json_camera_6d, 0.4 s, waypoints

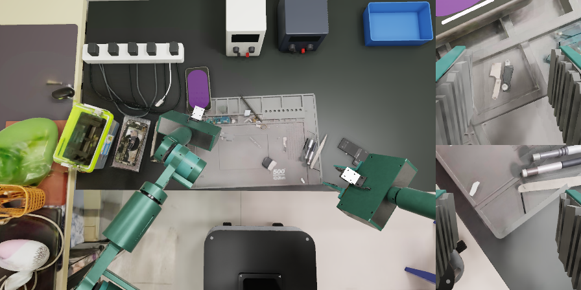R 304 84 677, -30 -10 95, 57 -82 10, 44. L -50 -76 802, 19 -29 94, 94 34 -9, 34. Camera 814, -3 -13 -99
{"right": {"position": [0.304, 0.084, 0.677], "rotation": [-0.763, -0.570, -0.306, 0.570, -0.816, 0.097], "gripper": 0.044}, "left": {"position": [-0.050, -0.076, 0.802], "rotation": [0.297, -0.894, -0.337, 0.935, 0.343, -0.086], "gripper": 0.034}}

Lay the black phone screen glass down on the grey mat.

{"right": {"position": [0.304, 0.084, 0.677], "rotation": [-0.763, -0.569, -0.306, 0.570, -0.816, 0.097], "gripper": 0.045}, "left": {"position": [-0.053, -0.078, 0.783], "rotation": [0.297, -0.897, -0.328, 0.936, 0.342, -0.087], "gripper": 0.080}}
